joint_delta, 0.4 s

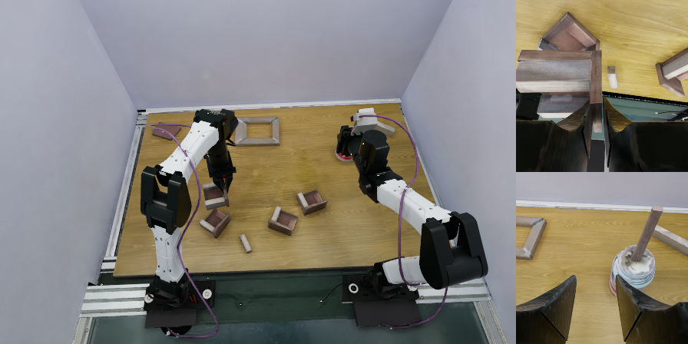R joints 12 77 44 23 7 2, 428 -235 218, 98 8 -19, 8 -100 0, 41. L joints -24 115 105 -87 2 -35, 294 159 144, -13 1 -99, 21 -98 -3, 9. Camera -171 49 970, 53 0 -85, -4 -100 -2

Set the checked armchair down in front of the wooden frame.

R628452472448657540499 L524469486503521396495
